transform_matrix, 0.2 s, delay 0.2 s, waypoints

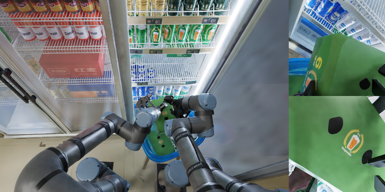R 375 -191 90, 38 42 -83, 33 77 54, 88. L 337 -120 89, 54 -25 -80, 44 -73 52, 88. Camera -135 -36 984, 54 0 -84, 3 -100 2
right matrix: -0.865 0.332 0.377 0.375 0.479 0.771 0.420 -0.191 -0.151 0.544 -0.825 0.090; gripper: 0.088
left matrix: 0.718 0.442 0.538 0.337 0.637 -0.728 -0.252 -0.120 0.280 0.524 -0.804 0.089; gripper: 0.088

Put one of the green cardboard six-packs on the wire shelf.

right matrix: -0.846 0.333 0.417 0.408 0.507 0.746 0.432 -0.188 -0.168 0.577 -0.799 0.105
left matrix: 0.728 0.390 0.564 0.374 0.612 -0.740 -0.278 -0.123 0.309 0.548 -0.778 0.105; gripper: 0.087
